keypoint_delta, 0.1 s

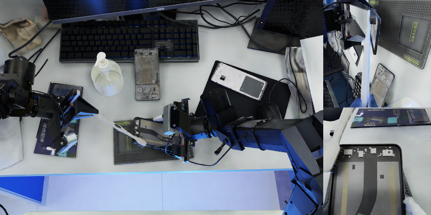R 5 814 273, -89 45 1, 2 1 100, 74. L -158 715 293, 83 56 9, -55 83 -10, 7. Camera 866, 1 92 39, 100 -1 0

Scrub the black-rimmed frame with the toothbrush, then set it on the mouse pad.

R500500500501500541499500459 L500498516501493519494504515
